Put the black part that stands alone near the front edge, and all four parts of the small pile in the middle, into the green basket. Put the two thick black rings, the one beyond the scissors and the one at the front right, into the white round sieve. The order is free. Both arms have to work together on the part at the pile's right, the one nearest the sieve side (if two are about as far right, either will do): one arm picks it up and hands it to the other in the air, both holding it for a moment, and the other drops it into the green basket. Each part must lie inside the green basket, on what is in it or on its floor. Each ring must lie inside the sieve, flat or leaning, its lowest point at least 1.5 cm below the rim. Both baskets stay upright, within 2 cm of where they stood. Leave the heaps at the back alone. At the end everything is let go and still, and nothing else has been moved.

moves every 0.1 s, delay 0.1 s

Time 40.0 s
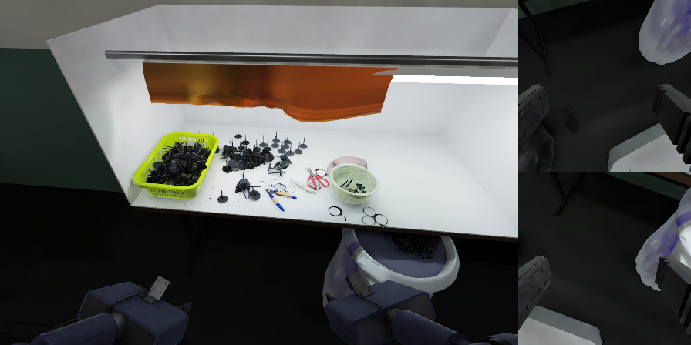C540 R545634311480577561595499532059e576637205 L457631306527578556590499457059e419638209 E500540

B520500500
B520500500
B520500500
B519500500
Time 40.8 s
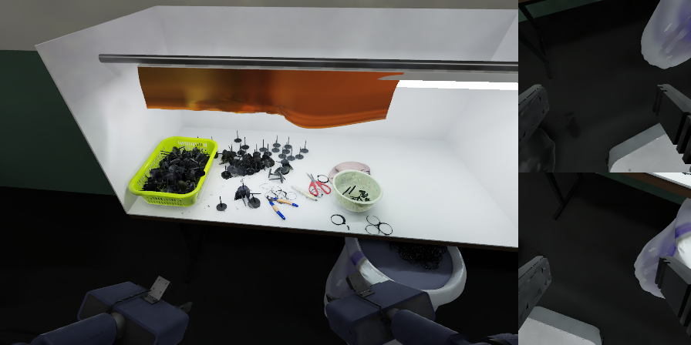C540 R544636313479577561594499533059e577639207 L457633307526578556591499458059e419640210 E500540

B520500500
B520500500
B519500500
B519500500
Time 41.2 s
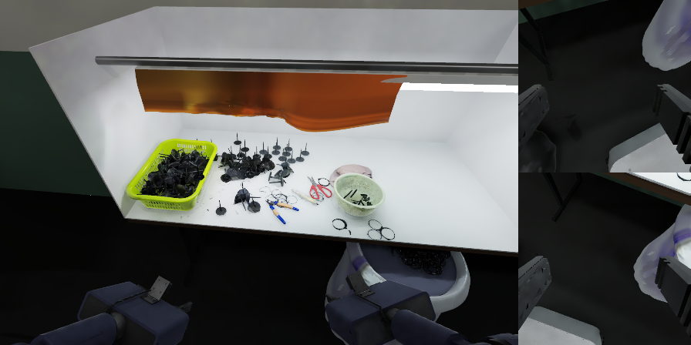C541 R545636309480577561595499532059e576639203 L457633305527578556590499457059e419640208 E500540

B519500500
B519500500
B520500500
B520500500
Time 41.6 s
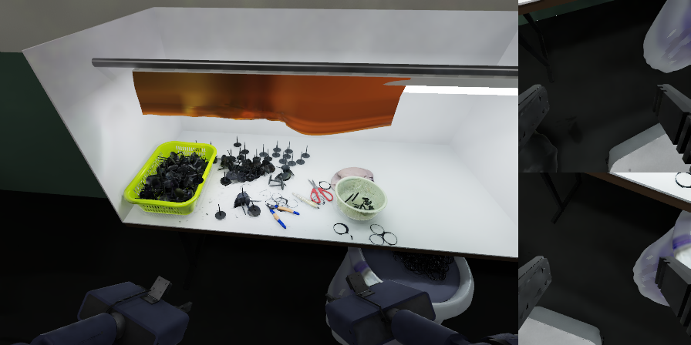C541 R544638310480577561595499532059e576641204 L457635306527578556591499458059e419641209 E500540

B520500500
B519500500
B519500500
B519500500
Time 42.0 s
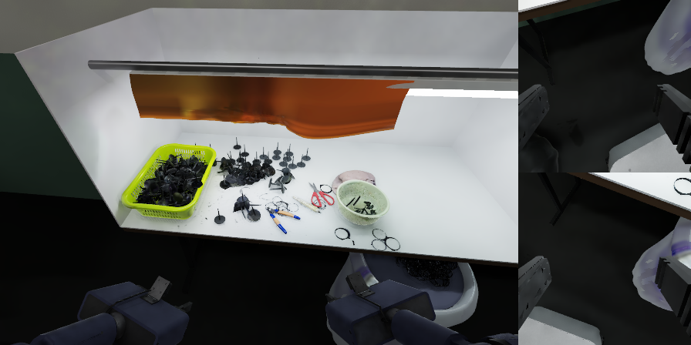C541 R545636311480577561595499532059e577639205 L458633307527578556591499457059e419640210 E500540

B519500500
B519500500
B519500500
B519500500
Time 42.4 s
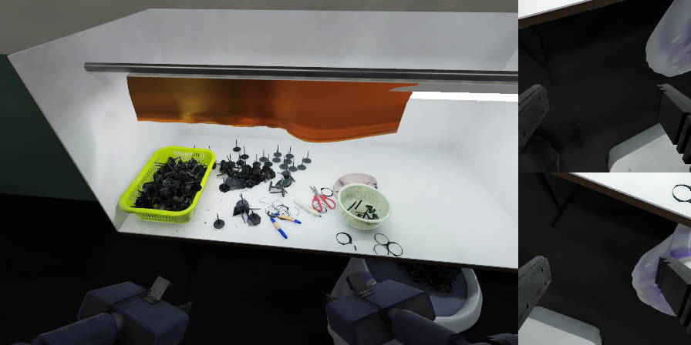C541 R540635312480577561595499531059e570638205 L452632308527578556590499457059e413639211 E500540

B520500500
B520500500
B520500500
B520500500
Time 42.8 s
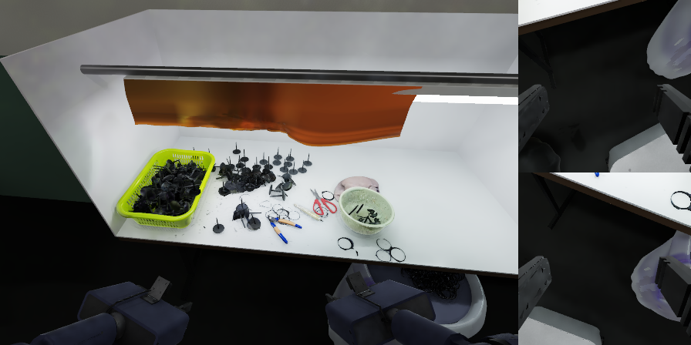C542 R544640309480577561595499532059e574643203 L456637305527578556590499457059e417643208 E500540

B519500500
B519500500
B519500500
B519500500
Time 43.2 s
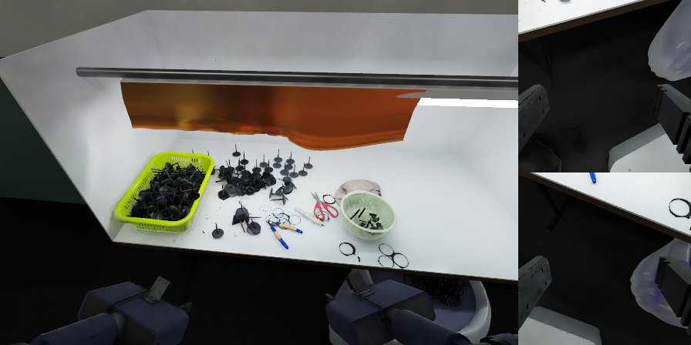C540 R545637311480577561595499533059e576640205 L457634306527578556591499458059e419641209 E500540

B519501500
B520501500
B520501500
B520500500
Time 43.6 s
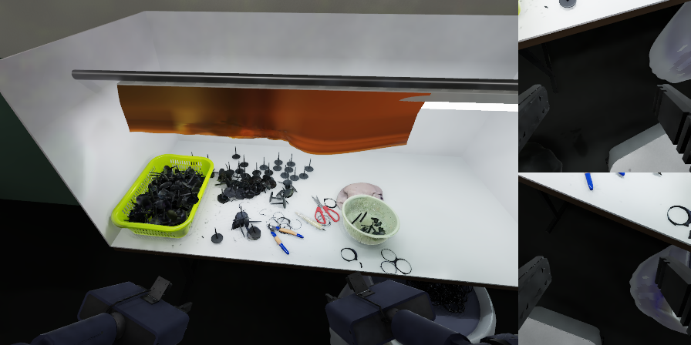C541 R545637308480577561595499532059e576641202 L457634304527578556590499457059e419641207 E500540

B519500500
B519500500
B519500500
B519500500
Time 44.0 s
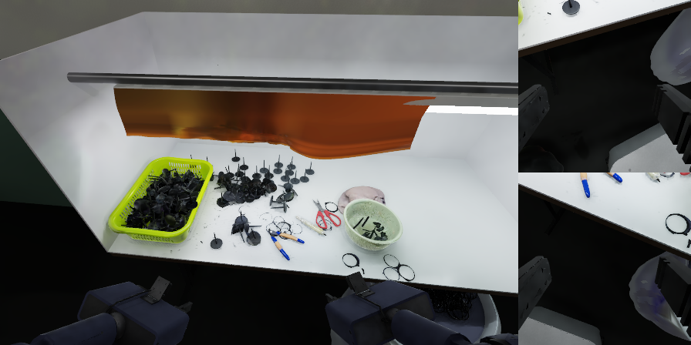C541 R543637311479577561595499533059e575641205 L455634306527578556591499458059e417641209 E500540

B519500500
B520500500
B520500500
B520500500
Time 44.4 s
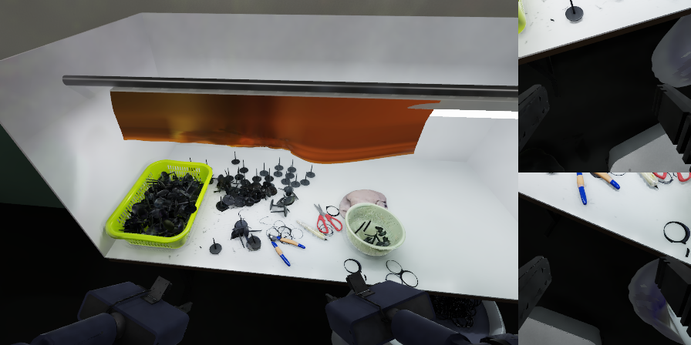C541 R545642311480577561595499531059e575646204 L457640307528578556590499456059e418646211 E500540

B520500500
B519501500
B519501500
B519501500
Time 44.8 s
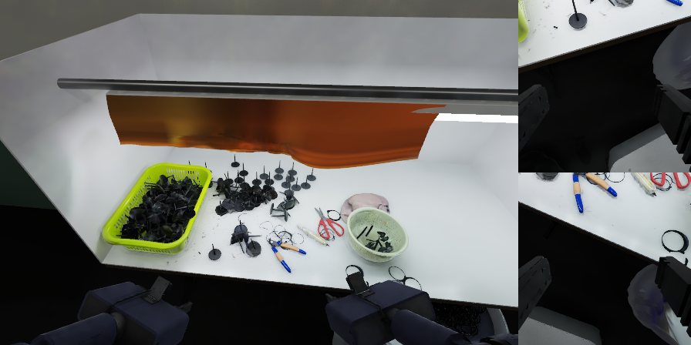C541 R543638309479577560594499534059e575642203 L455635303526578556591499459059e418642206 E500540

B519500500
B519500500
B519500500
B519500500
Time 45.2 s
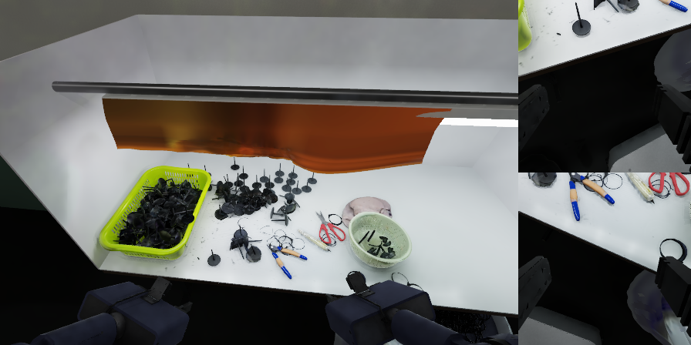C540 R543638305480577561595499532059e575641200 L456635301527578556591499458059e417641204 E500540

B520500500
B520500500
B520500500
B520500500
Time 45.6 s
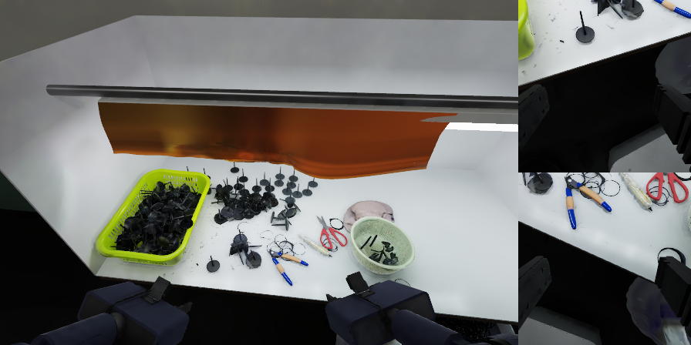C541 R543638309480577561595499532059e575641203 L456635305527578556590499457059e417642208 E500540

B519500500
B519500500
B519501500
B519501500
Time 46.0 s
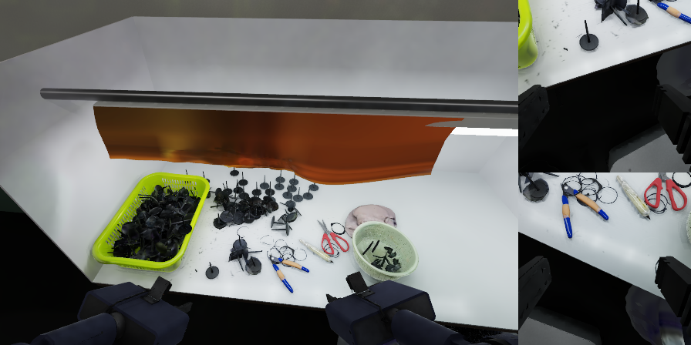C541 R546637310480577561595499533059e577641204 L458635305527578556591499458059e420641208 E500540

B519501500
B519500500
B519500500
B520500500
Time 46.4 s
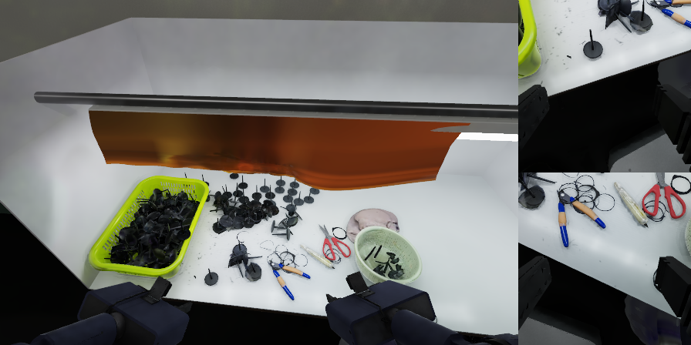C541 R544638311480577561595499532059e575642205 L456636307527578556590499457059e417642210 E500540

B520500500
B520500500
B520500500
B519500500
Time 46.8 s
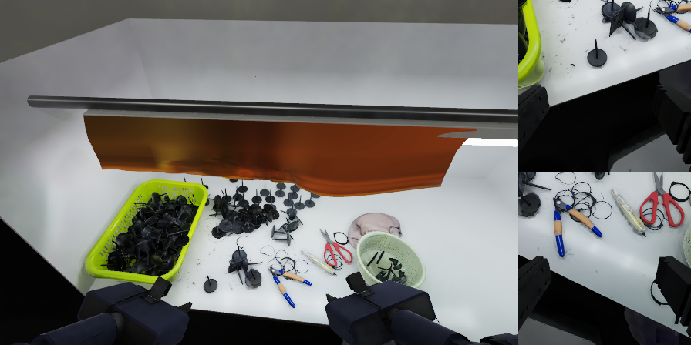C541 R544638309480577561595499532059e576641203 L457635305527578556590499457059e418642208 E500540

B519500500
B519500500
B519501500
B519501500
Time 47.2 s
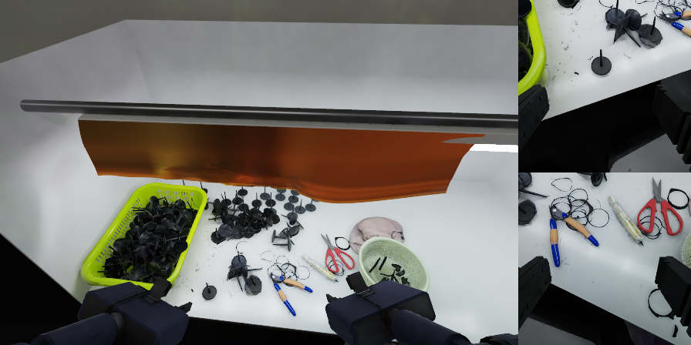C540 R543634310479577561595499533059e574637204 L455631305527578556591499458059e417637208 E500540

B520501500
B520500500
B515500500
B510500500
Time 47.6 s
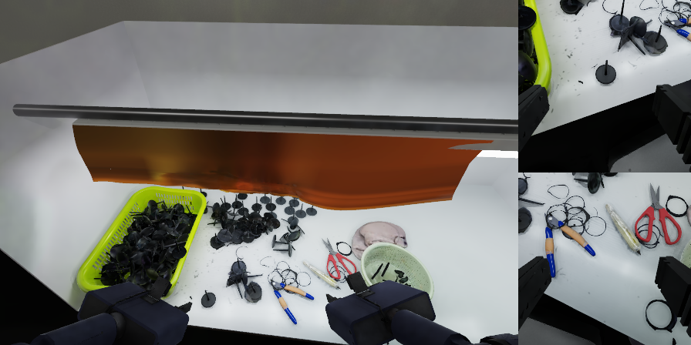C541 R541637307480577561595499533059e573640201 L454634303527578556591499458059e416641205 E500540

hold
hold
hold
hold
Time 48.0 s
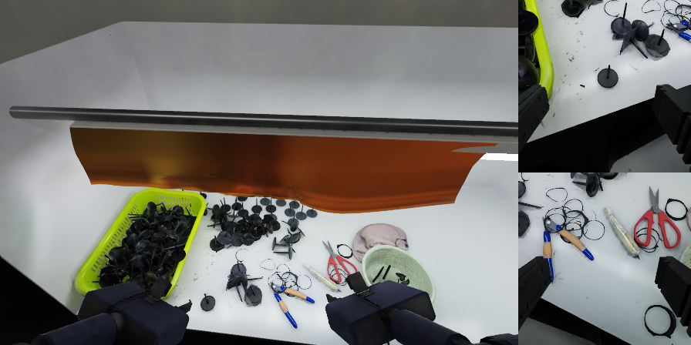C540 R544637308480577561595499532059e574640202 L456634304527578556590499457059e417640208 E500540

L504507503499498501500
L508515505498495501500
L511522507495484501469
L512527508491475502469
L516528509492475502481
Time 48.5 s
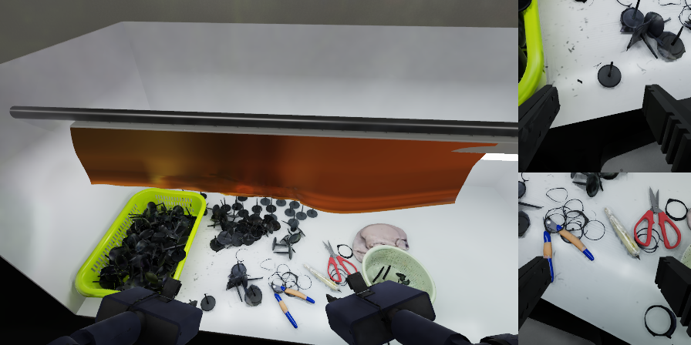C540 R544637308480577561595499532059e574640202 L459642307516583554596499473040e422639207 E500540

L518528512494475502494
L512524512497486502500
L507519511e491502511
L501511506e486504509
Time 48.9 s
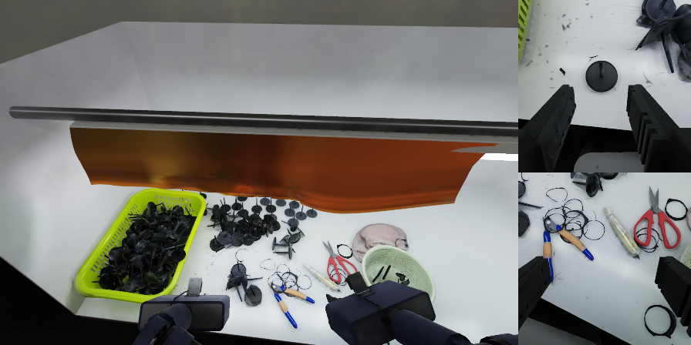C540 R544637308480577561595499532059e574640202 L465653311500587550600500500029e433636208 E500540

L499503502
hold
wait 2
L500507505
L500514510
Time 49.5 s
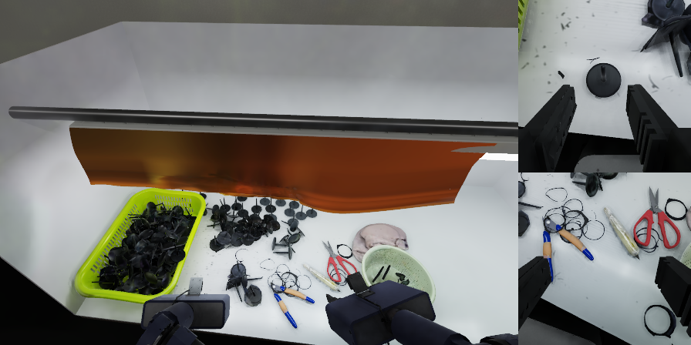C540 R544637308480577561595499532059e574640202 L465655313500587550600500500028e429637210 E500540

L501515511500500499500
L501515511
L500513509e490502508
L500511508e490502508
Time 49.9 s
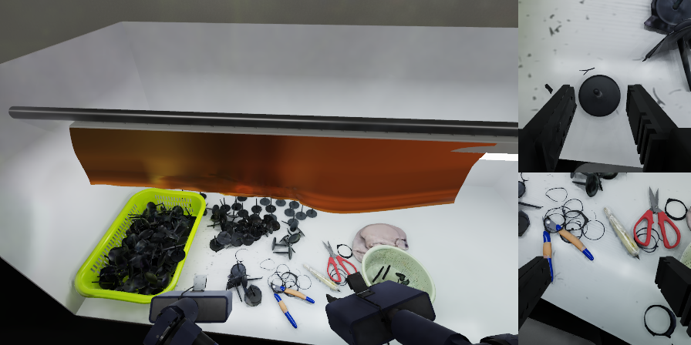C540 R544637308480577561595499532059e574640202 L465661317501586550600499500028e428637212 E500540

L499506505500500500472
L500502501500500500472
L500500500500500500484
hold
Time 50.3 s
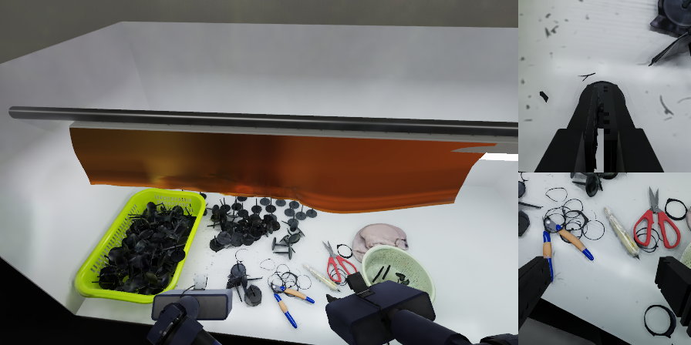C540 R544637308480577561595499532059e574640202 L465663319501586550600499500003e426638214 E500540

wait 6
L500488500497500500498
L500476501495500500498
L501459513496501501498
L501448522496502502498
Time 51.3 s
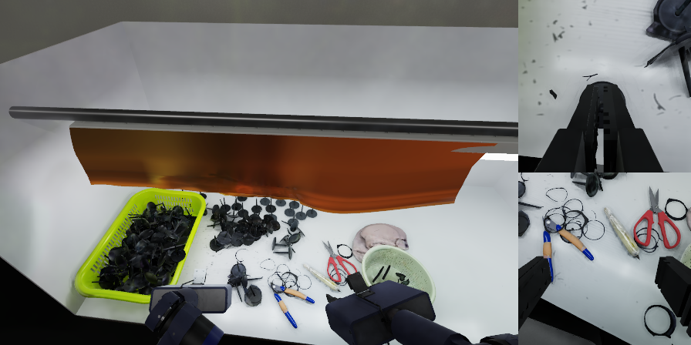C540 R544637308480577561595499532059e574640202 L465657319500589546600500500003e428635220 E500540

L502445534502504504498e504480557
L503446541508506506498e494481553
L493451545510506507498
L486454546510505506498
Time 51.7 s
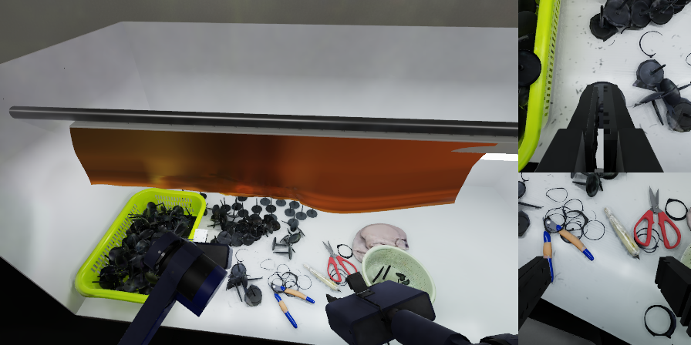C540 R544637308480577561595499532059e574640202 L465635333497587550600507493003e430628240 E500540

L468465539510505507498
L452475532509506508498
L441488522507505508498
L437495515507504507498
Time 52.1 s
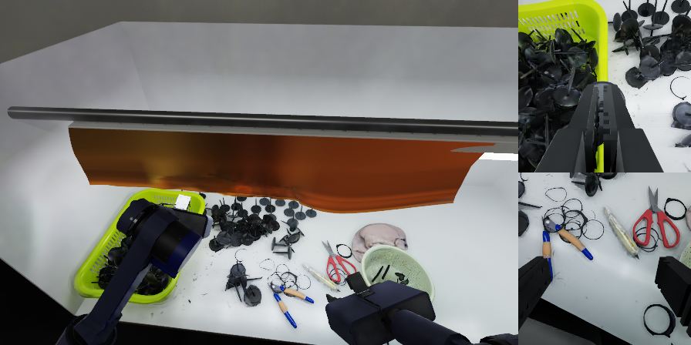C540 R544637308480577561595499532059e574640202 L450622348493579561597519486003e419625251 E500540

L435503510506504507498
L435508507506504508498
L442513506505504507498
L449516505504504506498
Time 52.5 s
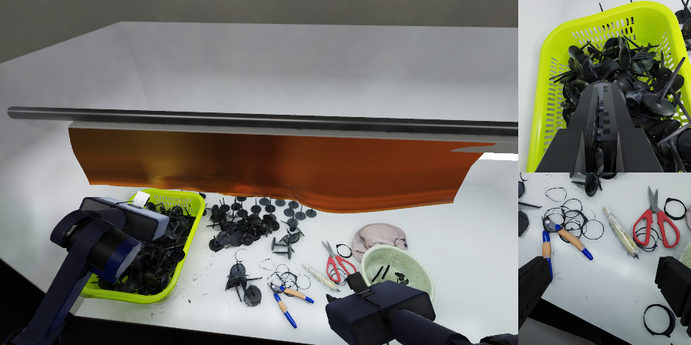C540 R544637308480577561595499532059e574640202 L424623353489571569593531482003e401630248 E500540

L461521503497502503498
L471526502491500500498
L487525502490500498498
L497525501492500498498
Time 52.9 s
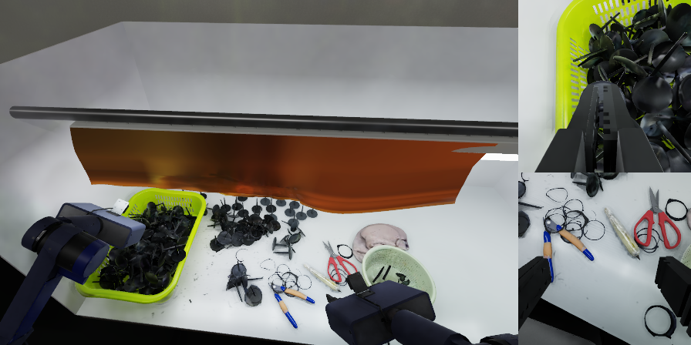C540 R544637308480577561595499532059e574640202 L410632354489575565592532478003e390632244 E500540

L501514501496500499498
L501504500
hold
hold
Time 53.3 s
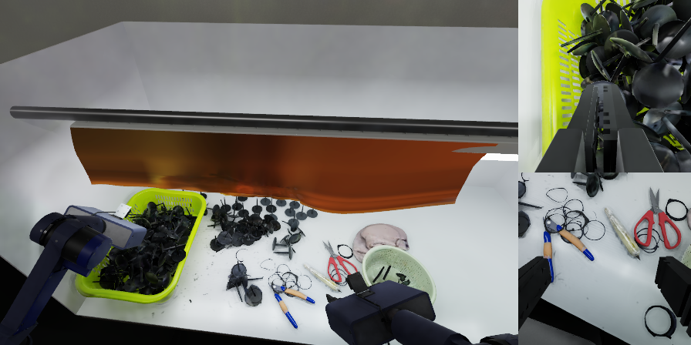C540 R544637308480577561595499532059e574640202 L409637354490579561592530476003e390632245 E500540

hold
hold
L500499500500500501526
L500499500500500500526
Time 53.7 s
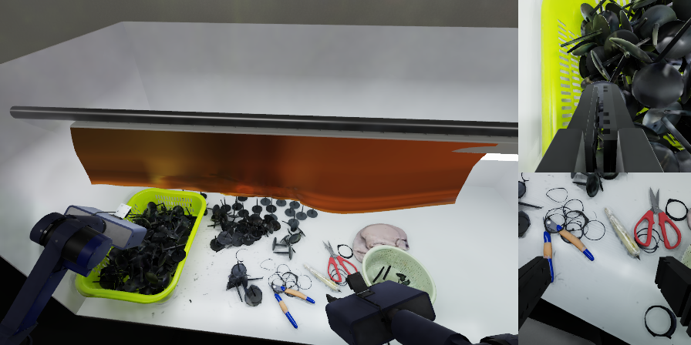C540 R544637308480577561595499532059e574640202 L409637354490579561592530476007e390631245 E500540

L503490497500499499517
L506481493
L525481494500499498500
L542486496501498496500
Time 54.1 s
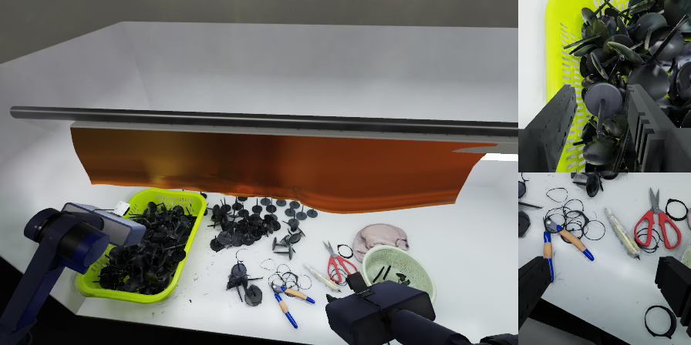C540 R543637308480577561595499532059e574640202 L412633353490579561593529477027e393631247 E500540

L556494500502497495500
L561500502502496495500
L563505503502496495500
L563507503502497495500
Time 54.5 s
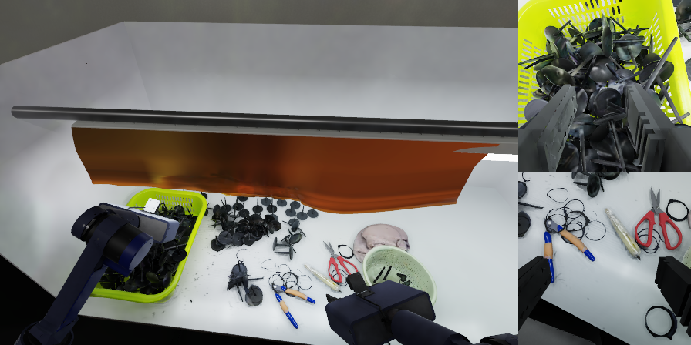C541 R542641310480577561595499532059e573644204 L433635354493578562596522483027e406634250 E500540

L562509500503497495500
L562511498503497495500
L559516490501496494500
L557519484499496493500
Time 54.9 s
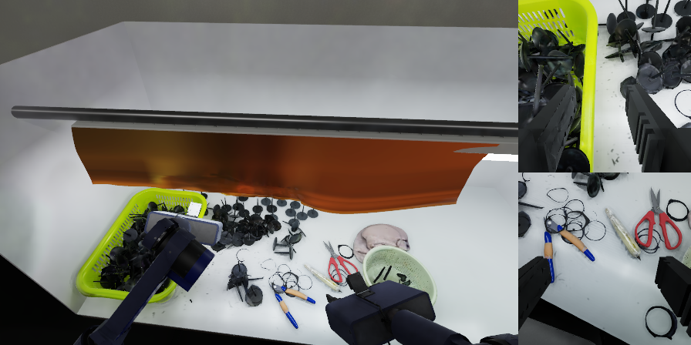C541 R542641310480577561595499532059e573644204 L459640354495576564598515489027e420632247 E500540

L547525472497495492500
L539529463496495491500
L529531463495495492500
L522530467496495493500
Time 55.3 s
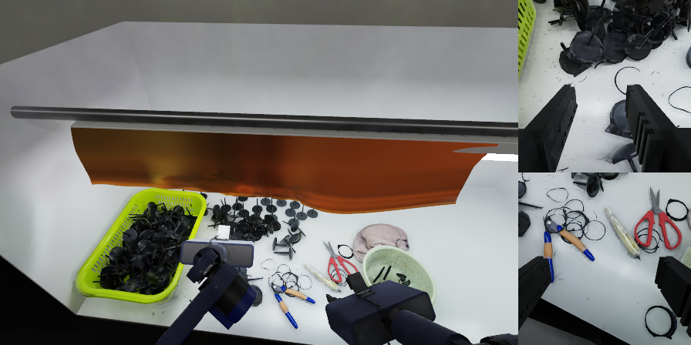C541 R542641310480577561595499532059e573644204 L477651342500579561600502497027e430634238 E500540

L512525483498497496500e495506488
L506522496e490504500
L501511502
L500503500
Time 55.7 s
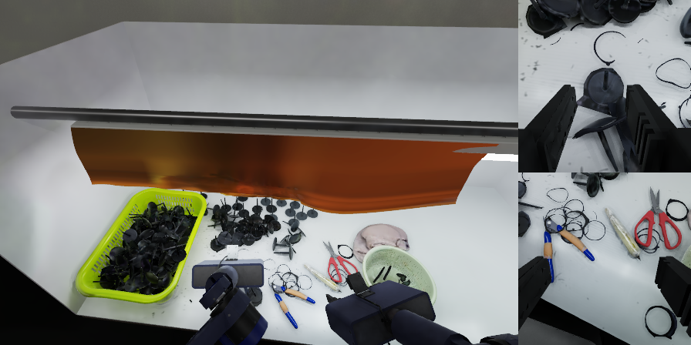C541 R542641310480577561595499532059e573644204 L482660336502581559600498501027e430636232 E500540

hold
hold
L501507505
L501515510
L501517511
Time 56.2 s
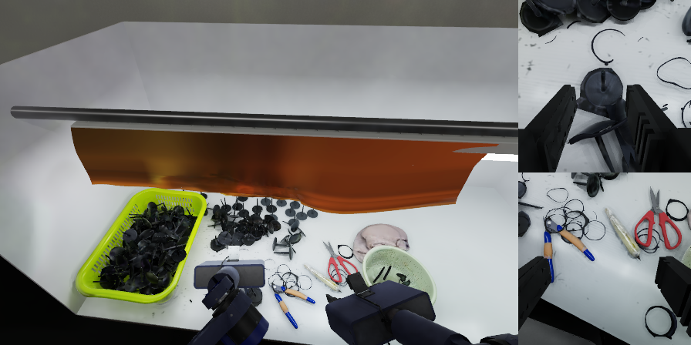C541 R542641310480577561595499532059e573644204 L483662338502581559600498500027e429636233 E500540

L501516511
L501513509e494498510
L500511508e493498510
L499506505500500501472
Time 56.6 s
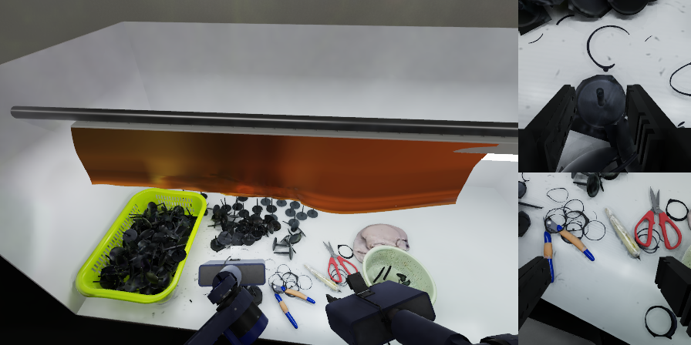C541 R542641310480577561595499532059e573644204 L483669342502581559600497501027e428635235 E500540

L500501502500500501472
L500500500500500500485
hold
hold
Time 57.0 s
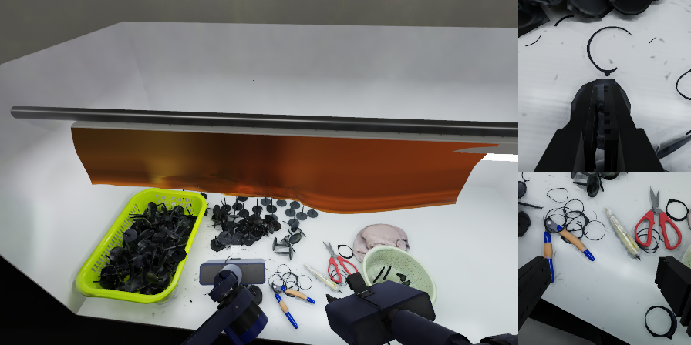C541 R542641310480577561595499532059e573644204 L483670343501581559600498501003e427635237 E500540

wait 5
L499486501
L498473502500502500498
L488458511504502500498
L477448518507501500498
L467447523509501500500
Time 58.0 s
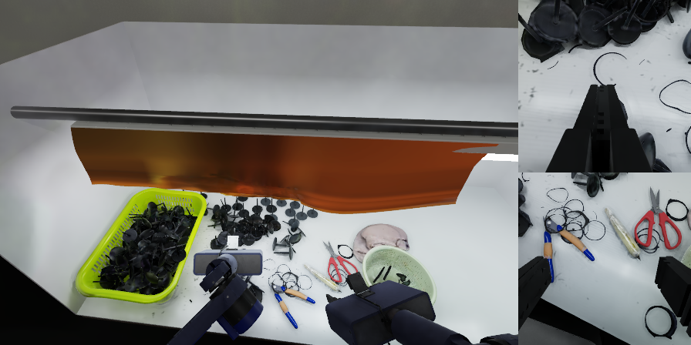C541 R542641310480577561595499532059e573644204 L480657345503579561600498498000e426634240 E500540

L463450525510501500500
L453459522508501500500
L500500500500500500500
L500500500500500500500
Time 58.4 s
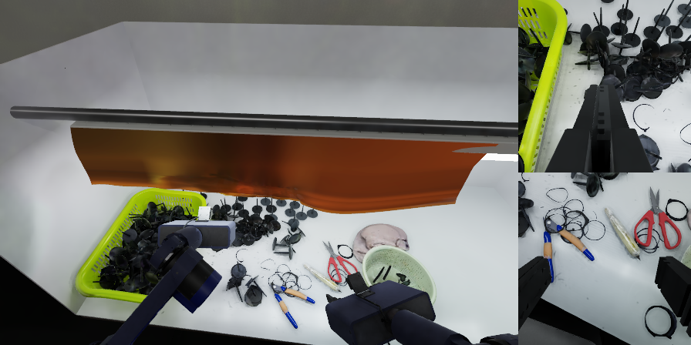C540 R543637308480577561595499532059e574640202 L467636352503572570600498497000e419630243 E500540

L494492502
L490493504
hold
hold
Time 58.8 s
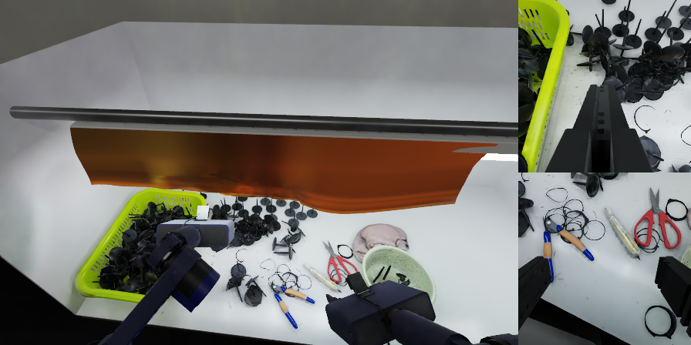C540 R544637308480577561595499532059e574640202 L466634352504571570600498496000e418630243 E500540

hold
L505507491498507502500
L510513482497513505500
L517521469495522508534
L524526460492529510534
L519525463491531511524
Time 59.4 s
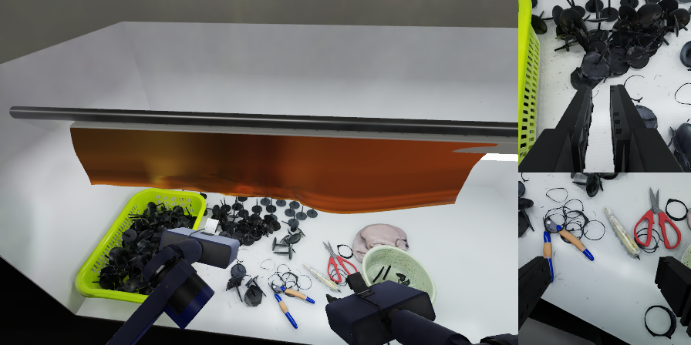C540 R544637308480577561595499532059e574640202 L473641342514576563595506470018e414632241 E500540

L514520469492532511507
L506515477492532511500
L502511482492533511500
L501509488492530510500
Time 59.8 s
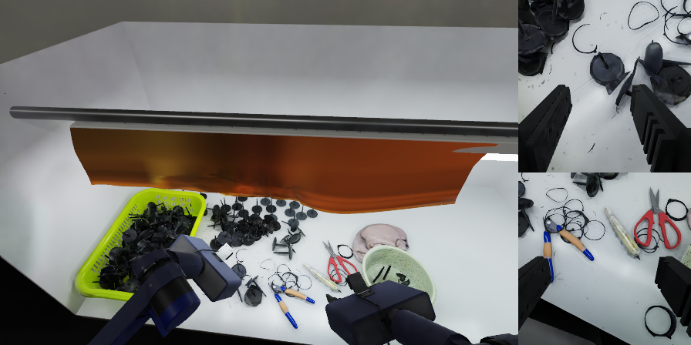C540 R544637308480577561595499532059e574640202 L478649330527586542567514428033e408631244 E500540

L500509491493527510500
L502513495496516506500
L504518499499505502500
L503512500
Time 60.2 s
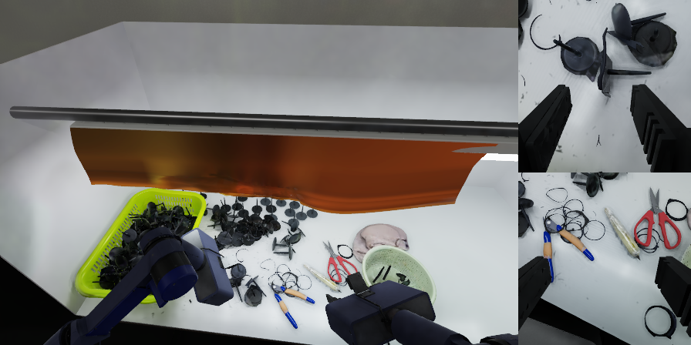C540 R544637308480577561595499532059e574640202 L479654326528592527540514409033e404627252 E500540

L500504500
hold
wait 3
L502508502
L503516505499500499500
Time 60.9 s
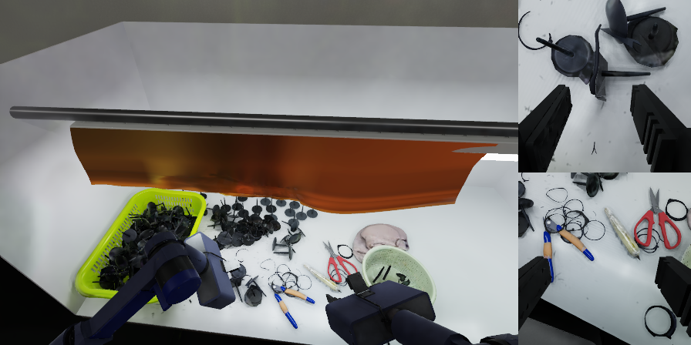C540 R544637308480577561595499532059e574640202 L480657326528592526539514409033e404628251 E500540

L503519506
L504518506
L504516504
L503513503
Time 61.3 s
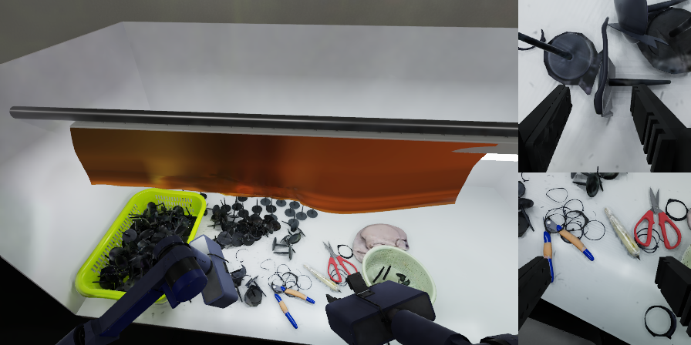C540 R544637308480577561595499532059e574640202 L481664329528592526540513409033e405628251 E500540

L502507502500500500466
L501502500500500500466
L500500500500500500479
hold
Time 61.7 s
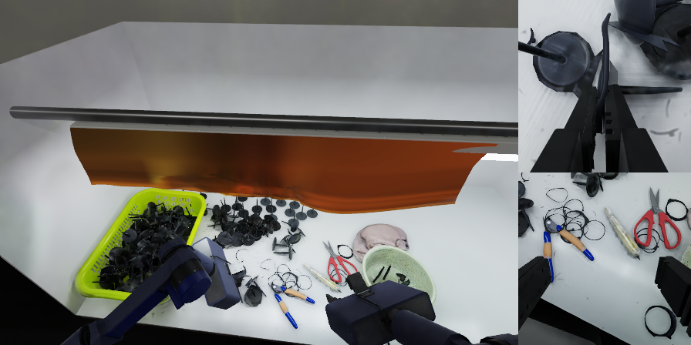C540 R544637308480577561595499532059e574640202 L482667329529592525540513409004e405628250 E500540

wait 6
L498489501502499499497
L496477503504499498497
L487465511508499495497
L477458518511499492497
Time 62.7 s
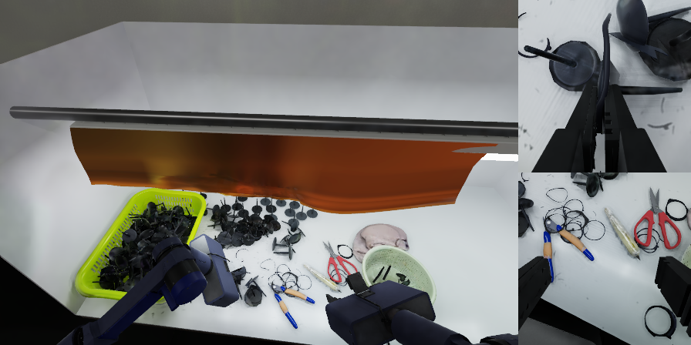C540 R544637308480577561595499532059e574640202 L481660330531590530540516410004e402629249 E500540

L469456523518498487497
L465456526523498482497
L461459526522498483497
L460459526520498484497
